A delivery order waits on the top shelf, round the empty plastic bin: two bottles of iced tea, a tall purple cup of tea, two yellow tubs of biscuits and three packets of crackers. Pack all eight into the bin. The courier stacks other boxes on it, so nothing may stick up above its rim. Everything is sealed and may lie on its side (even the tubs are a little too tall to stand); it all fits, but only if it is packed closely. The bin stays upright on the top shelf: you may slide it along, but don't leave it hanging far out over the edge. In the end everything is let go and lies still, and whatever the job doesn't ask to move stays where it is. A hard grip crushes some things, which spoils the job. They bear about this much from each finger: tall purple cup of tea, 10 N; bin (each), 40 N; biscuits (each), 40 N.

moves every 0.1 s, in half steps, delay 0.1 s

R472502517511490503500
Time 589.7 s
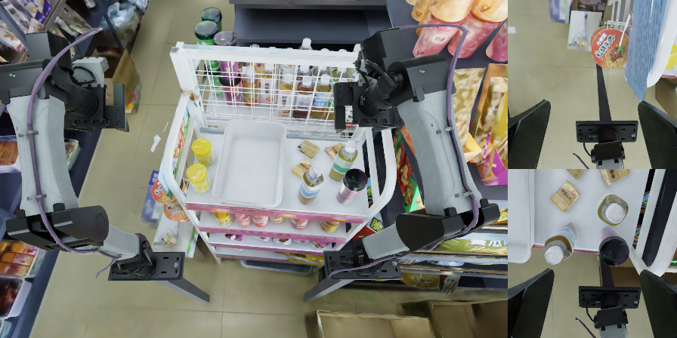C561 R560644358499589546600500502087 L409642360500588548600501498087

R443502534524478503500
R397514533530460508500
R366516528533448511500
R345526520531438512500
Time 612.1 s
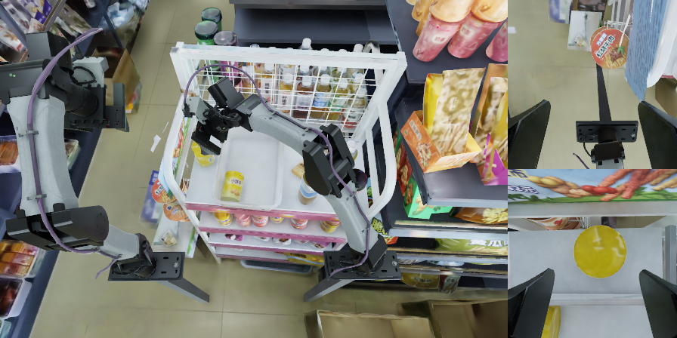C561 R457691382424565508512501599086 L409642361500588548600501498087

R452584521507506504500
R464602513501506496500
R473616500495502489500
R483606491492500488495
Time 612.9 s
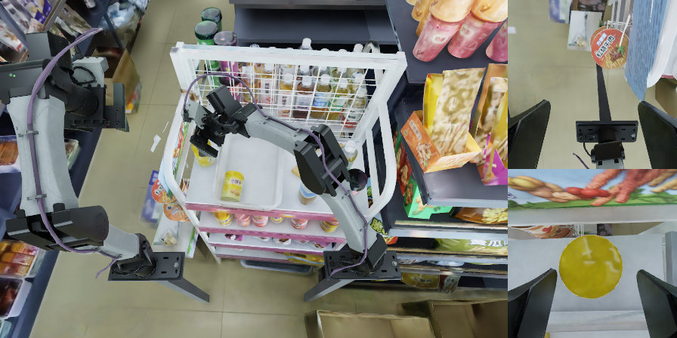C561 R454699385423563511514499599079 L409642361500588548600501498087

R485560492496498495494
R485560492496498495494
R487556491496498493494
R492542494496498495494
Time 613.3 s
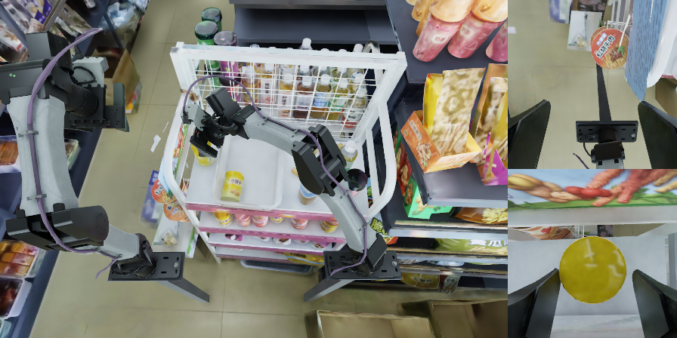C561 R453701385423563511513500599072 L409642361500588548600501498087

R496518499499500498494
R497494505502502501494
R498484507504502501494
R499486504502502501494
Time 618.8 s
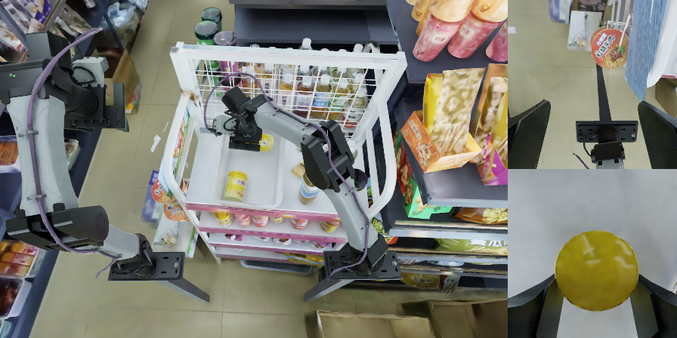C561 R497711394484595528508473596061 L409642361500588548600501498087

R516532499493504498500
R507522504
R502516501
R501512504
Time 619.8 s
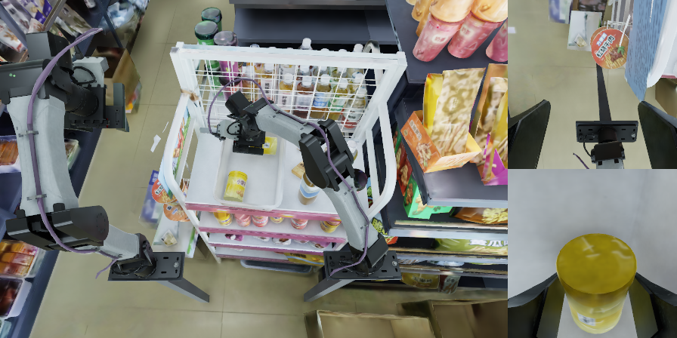C561 R500716394487596525508476597061 L409642361500588548600501498087

R496500501
R494498500
R494496500
R494496500
R494496500
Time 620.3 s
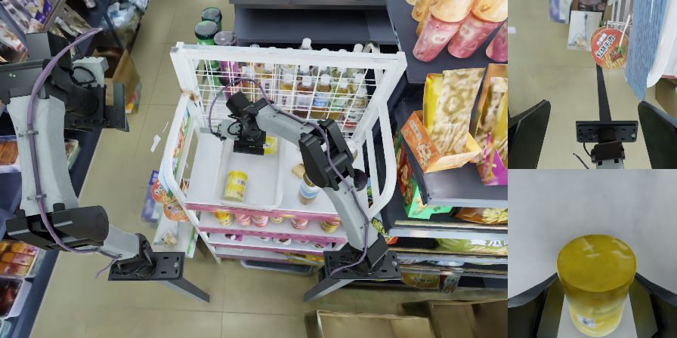C561 R501717394487596525509477597061 L409642361500588548600501498087

R496496501
R496496501
R498496501
hold
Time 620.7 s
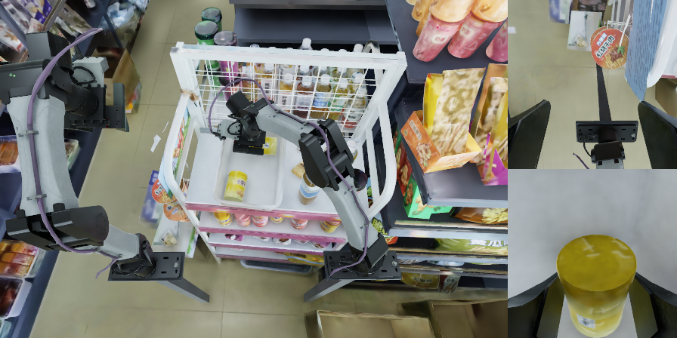C561 R500717394486596524509477597061 L409642361500588548600501498087

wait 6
R499494498500498500514
R501490498499498498509
R510456491497498497500
R516422485494498495500
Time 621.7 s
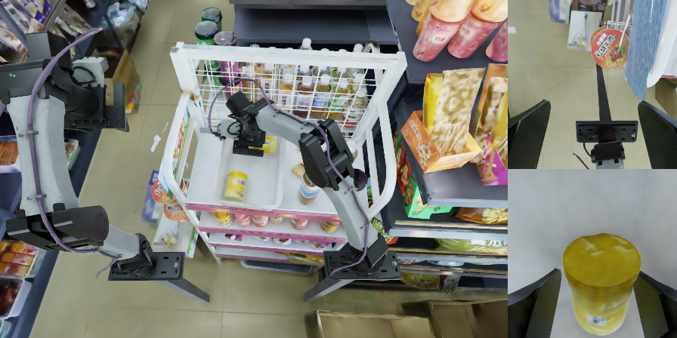C561 R500717394486596524510477597071 L409642361500588548600501498087

R517404487492500494500
R517400487492500494500
R513392488497510503500
R514392483499520511500
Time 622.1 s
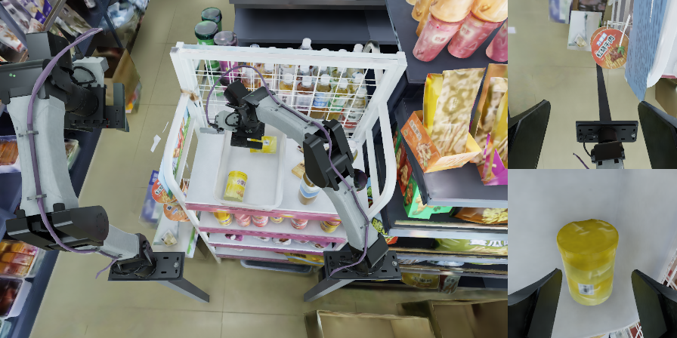C561 R499705395485596525510477597070 L409642361500588548600501498087

R523402472501538525500
R525398465508552539500
R548388450515564542510
R555382452523570543510
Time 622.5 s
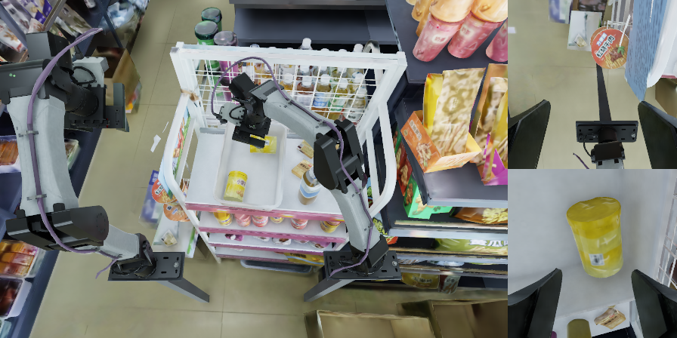C561 R504697389482595525528481594072 L409642361500588548600501498087

R556386450531572539506
R559394445532572536500
R567402444535574531500
R571408443536574529500
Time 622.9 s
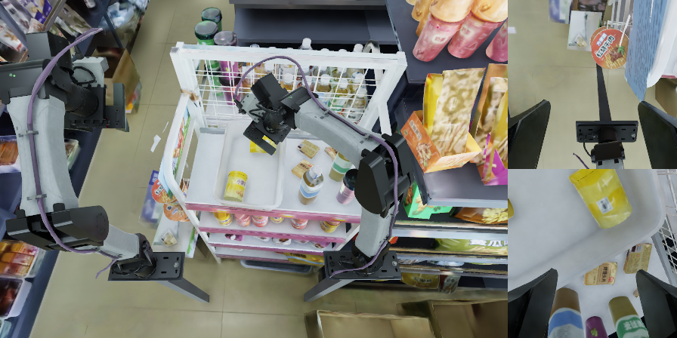C561 R514683377477589540561481577079 L409642361500588548600501498087

R573414438538572528500
R573420432540570530500
R575428429543566531500
R577434431546566534500
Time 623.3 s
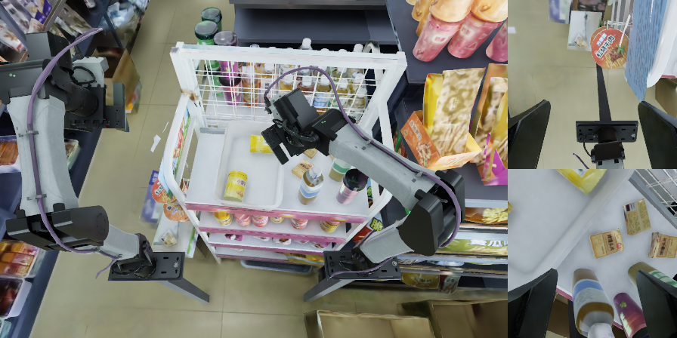C561 R525673364483579559584481551079 L409642361500588548600501498087

R573444432546562536500
R571454431548558540500
R561468440544548537500
R555478448539542532500
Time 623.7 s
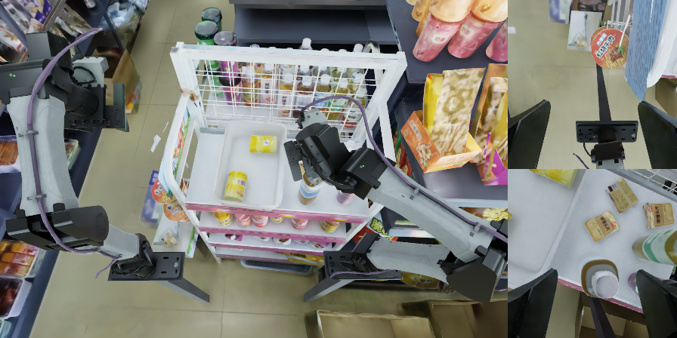C561 R534669352486566574595488528079 L409642361500588548600501498087

R540486467531532526500
R529492479525524520500
R520498492516514510500
R510496499509506503500
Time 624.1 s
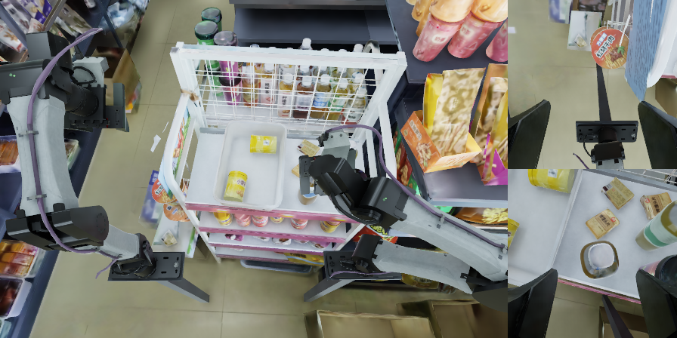C561 R539669342487553584599500516079 L409642361500588548600501498087

R507490504508504500500
R506488507508504500500
R506488507508504500500
R506488505508504500500
R506488505508504500500
R506488507508504500500
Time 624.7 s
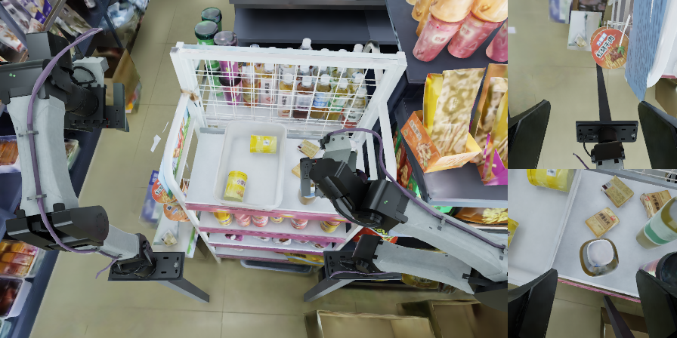C561 R539669342487553584599500515079 L409642361500588548600501498087

R506488507506504500500
R506490505506502500500
R505492503
R502494501
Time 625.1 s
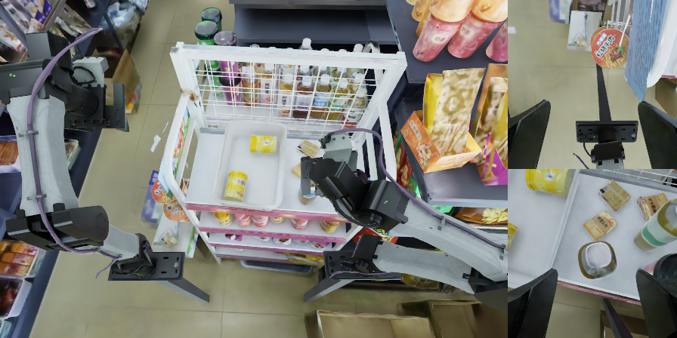C561 R540668343488551585599500514079 L409642361500588548600501498087

hold
hold
hold
hold
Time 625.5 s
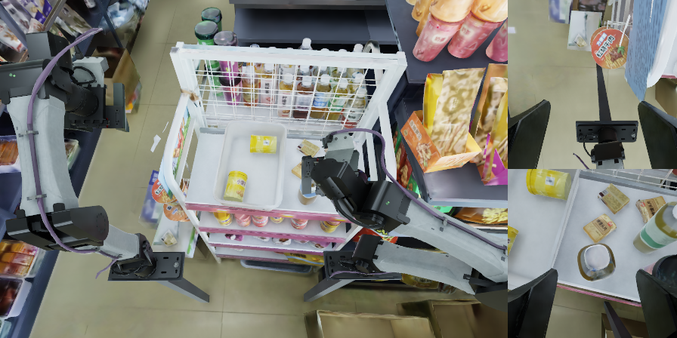C561 R540668343488550586599500513079 L409642361500588548600501498087

hold
hold
hold
R486512508503496510500
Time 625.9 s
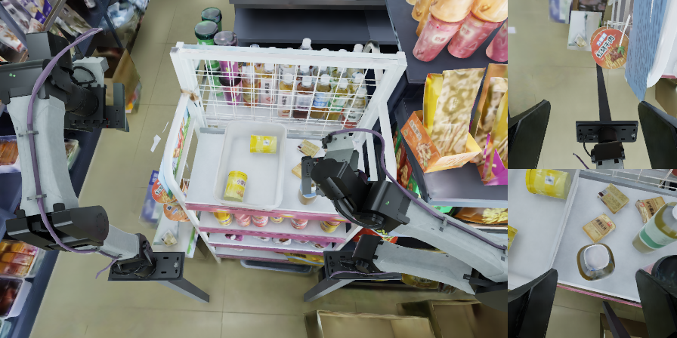C561 R540668343488550586599499514079 L409642361500588548600501498087

R472522517507494517500
R470546524507494517500
R469558530507494517500
R474574533506496513500
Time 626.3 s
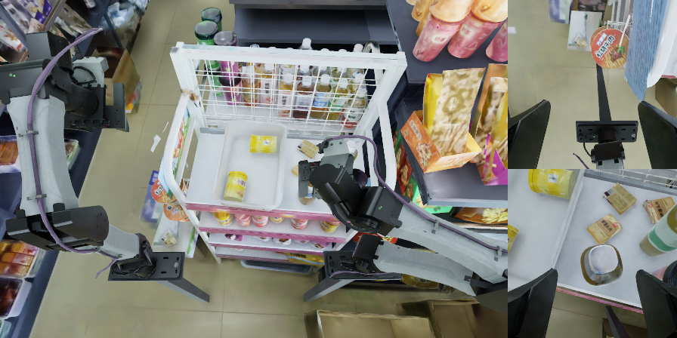C561 R538675344486548587599501516079 L409642361500588548600501498087

R474582533503496511500
R478574530503496510500
R479566527503496510500
R485552519500496506500
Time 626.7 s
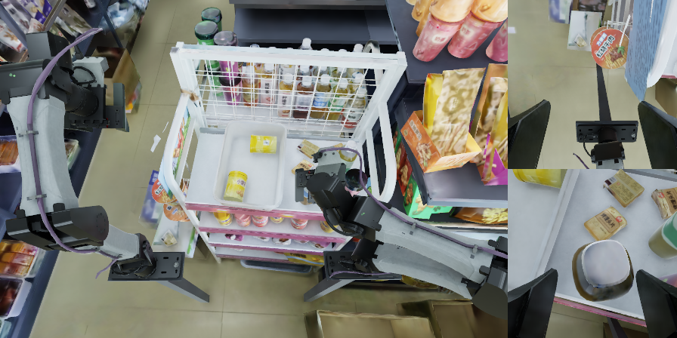C561 R538690348486547587599501515079 L409642361500588548600501498087

R489540514497498505500
R496522507497500503500
R503512503496502501500
R504508501
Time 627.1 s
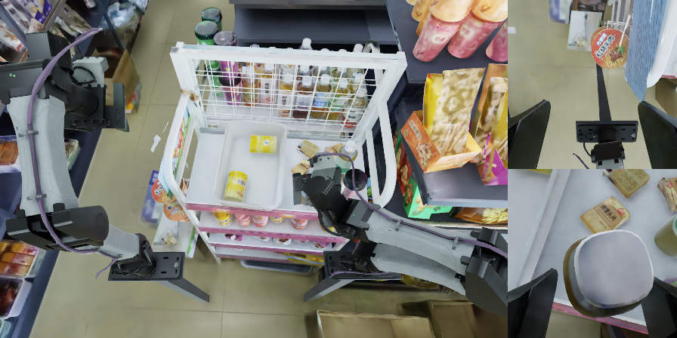C561 R538698349487549586599499515079 L409642361500588548600501498087

R502508501
R502508501
R502508501
R502506501
R502506501
R502506499496502501460
R499506498496500501460
R498504499498500501460
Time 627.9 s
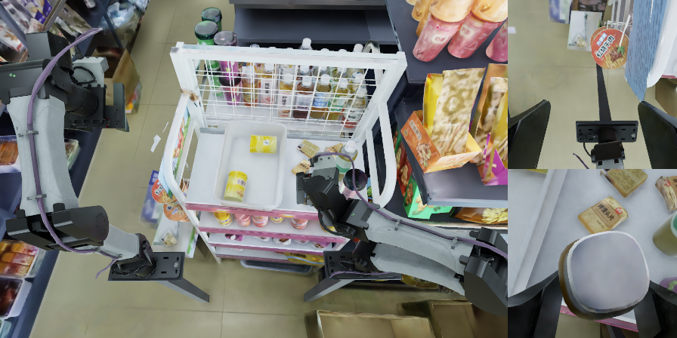C561 R539698349488549586599499514060 L409642361500588548600501498087

R495504497497498503460
R497504497497498503460
R495502497499498502460
R497458503504502505490
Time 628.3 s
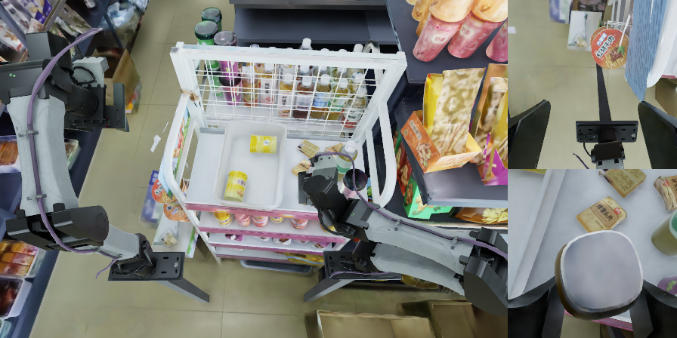C561 R539698349489549586599499514056 L409642361500588548600501498087

R498410507507504510490
R506392507498512507490
R516376512492522507490
R510356526486538510490
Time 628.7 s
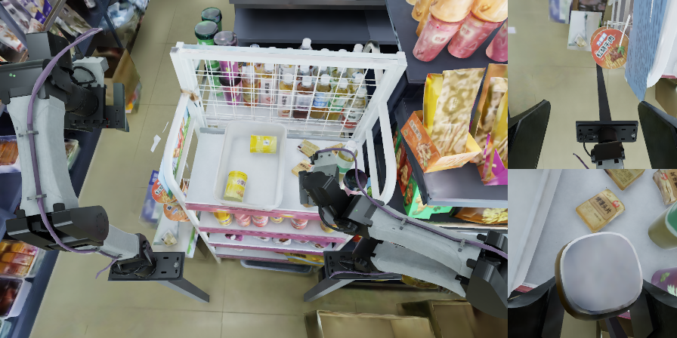C561 R540694347490555583599498514056 L409642361500588548600501498087

R505356532480548508490
R472366525475546508490
R448374516474540510490
R420398505472528511490
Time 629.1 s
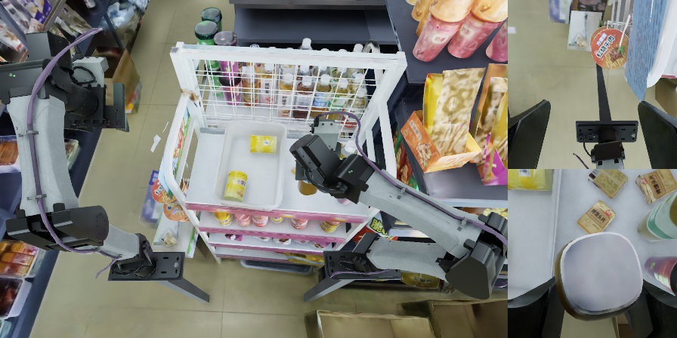C561 R536675352504568574600500495056 L409642361500588548600501498087

R403418496470518511490
R393456492464508505490
R393480491460502499490
R411514497453500491490
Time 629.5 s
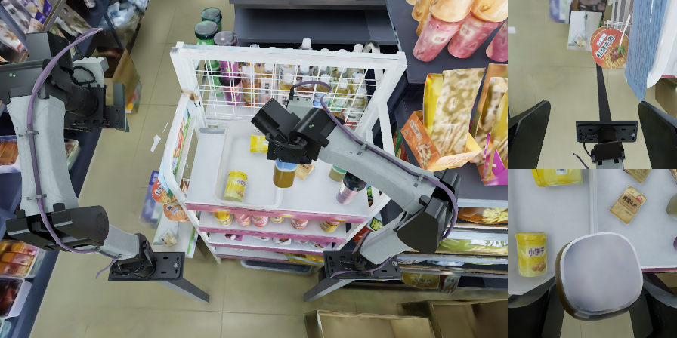C561 R518667355506581558599503486056 L409642361500588548600501498087

R428536503449498484490
R457552509452498479490
R477558513456498478490
R505546515469500480490
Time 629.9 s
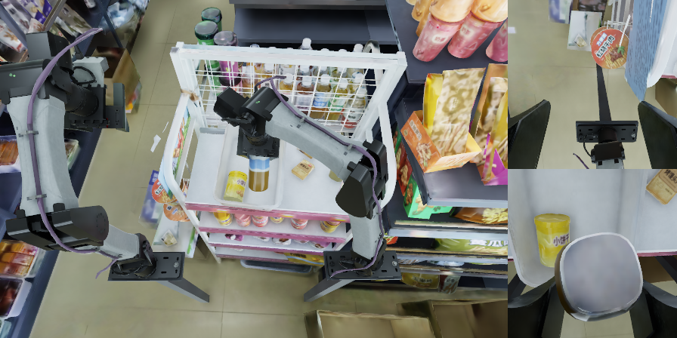C561 R501677359510593536599495487056 L409642361500588548600501498087

R517528516478500484490
R521504506490498486490
R518488499495494491490
R519480492500494492490
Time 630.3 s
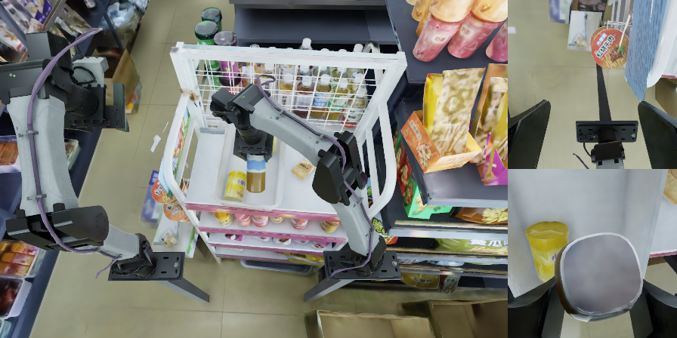C561 R499687363515596525598488485056 L409642361500588548600501498087

R518476490500494492490
R520476492500494492490
R520476490500494492490
R518476490500494492490
R520476492500494492490
R519476492500494492490
R515480493500496494490
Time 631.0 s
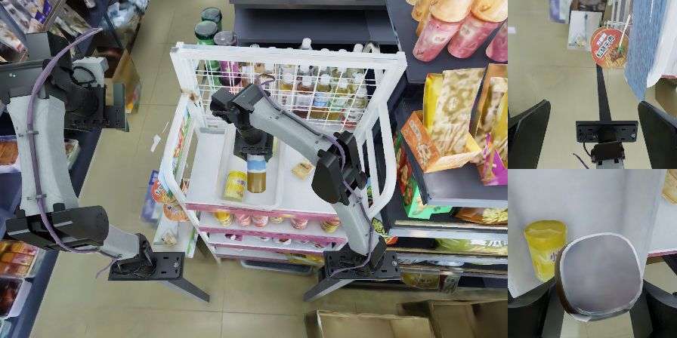C561 R500687363516596524598487486056 L409642361500588548600501498087

R513486496501496496490
R510492499
R506494500
R504494501
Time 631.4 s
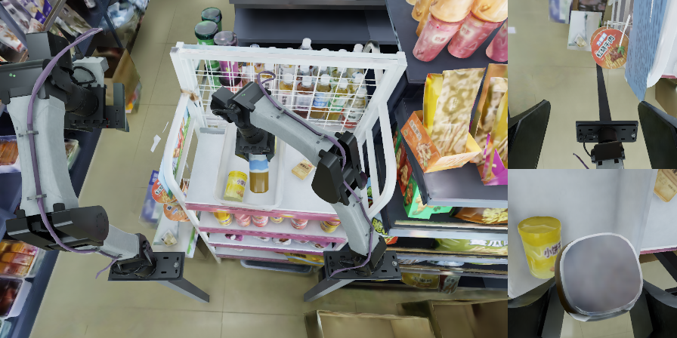C561 R501685362518596523598485488056 L409642361500588548600501498087

R502494501
R500496500
R500496500
R499496498
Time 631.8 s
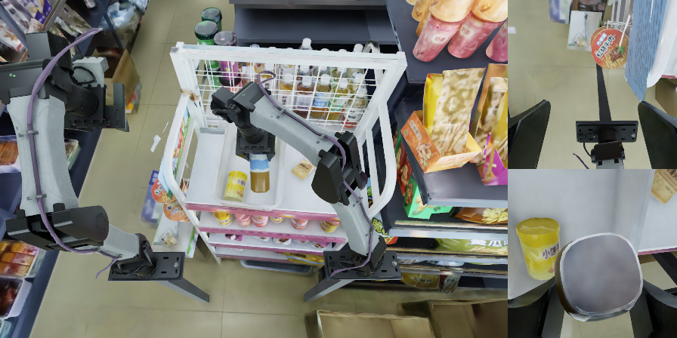C561 R502685362518595524598484488056 L409642361500588548600501498087

R494520502497500503490
R487542506493500506490
R485568507486502508490
R484586509481502512490
R489596512477504513490
R493606511476504511490
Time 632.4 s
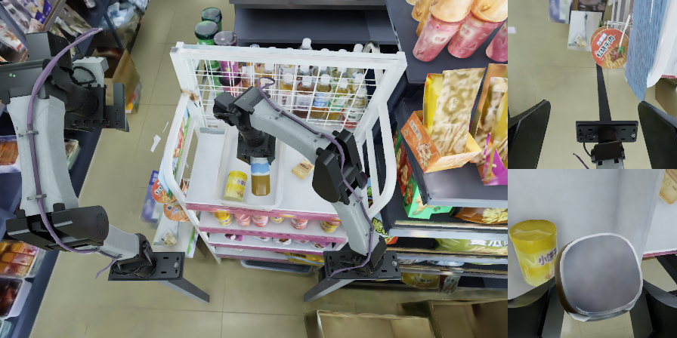C561 R503691362518596520598484489056 L409642361500588548600501498087

R494602508480504508490
R492600507485502507490
R490604503489502505490
R490608501489502505490
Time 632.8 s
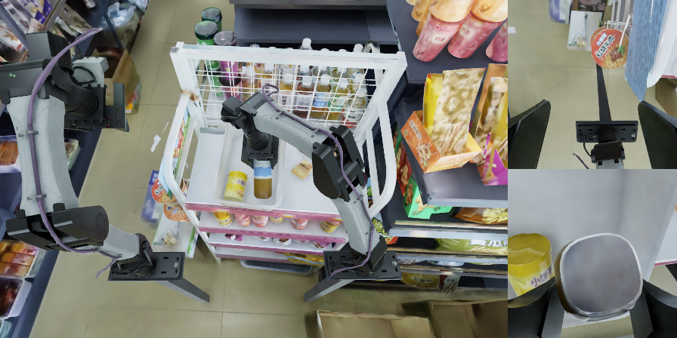C561 R505701363517597514598485488056 L409642361500588548600501498087

R494606500489502503490
R496602499489502503490
R499604490485502500490
R502602480485502498490
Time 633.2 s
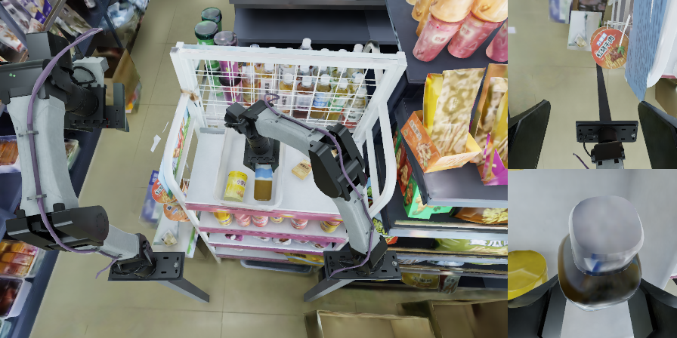C561 R506708365516598515598485488055 L409642361500588548600501498087

R505574475482502497460
R507548475482502497460
R504538480484502496460
R504538480484502496460
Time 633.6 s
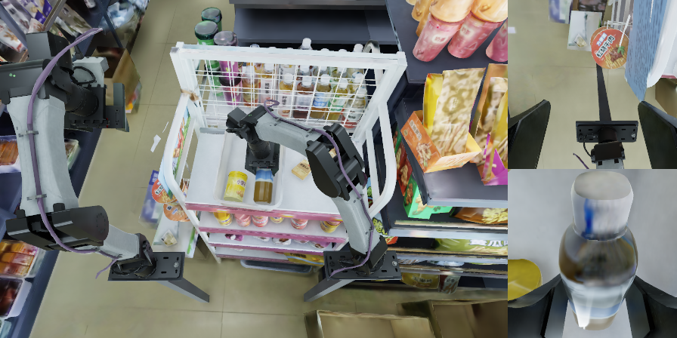C561 R506712364517598514598485488052 L409642361500588548600501498087

R502538480484502496490
R504538480484502496490
R504538480484502496490
R503536482485502498490
R504530484489502497490
R503522489493502498490
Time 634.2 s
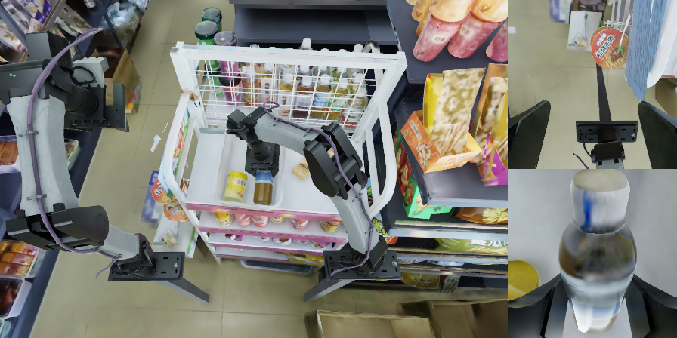C561 R506715362517598510598484489053 L409642361500588548600501498087

R502510493
R503504497
hold
hold
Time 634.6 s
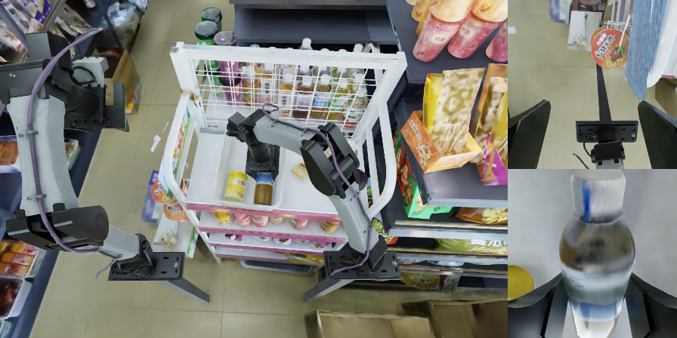C561 R507717361518598507598483489052 L409642361500588548600501498087

hold
R501498504502502499514
R501498510504502501509
R505458503504502499508
R510416497501502498500
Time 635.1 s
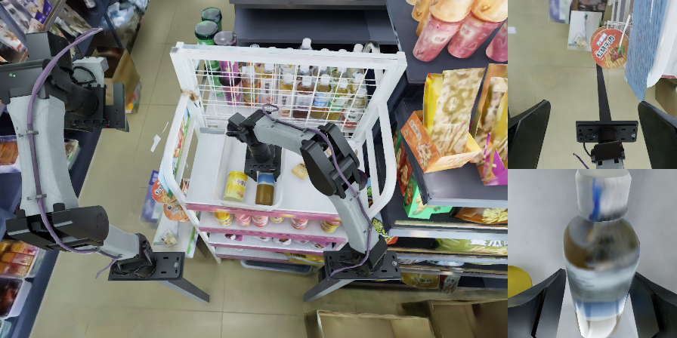C561 R507717361518598507598483489062 L409642361500588548600501498087

R509386502
R503366510509502502500
R512380517525510501500
R521400523541516496500
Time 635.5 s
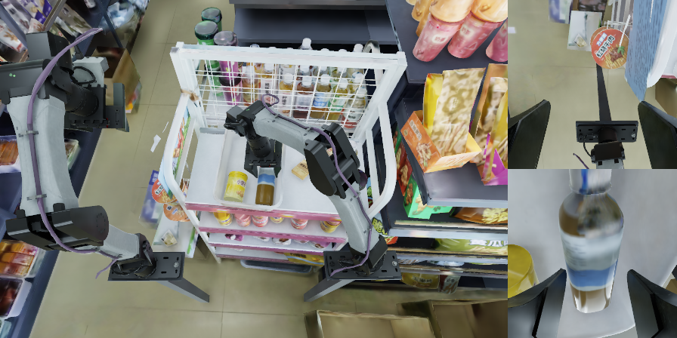C561 R508707361520598505597480489061 L409642361500588548600501498087

R540406528563526496500
R553410530579534497500
R577404512586534493500
R589394504591534489500
